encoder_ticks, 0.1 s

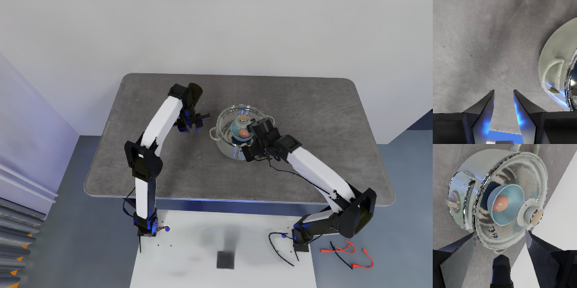R joints 39 80 72 -42 16 -86, 330 -107 213, 63 17 -76, 65 42 63, 62. L joints -22 115 120 -88 1 -39, 371 152 181, 7 -5 -100, 29 -95 6, 25. Camera -164 21 987, 51 3 -86, 5 -100 -1
2496,2953,2866,1575,2228,1071,62,1798,3357,3415,1046,2057,1603,25

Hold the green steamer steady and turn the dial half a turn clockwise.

2510,2907,2797,1592,2233,953,62,1798,3357,3415,1046,2057,1603,26
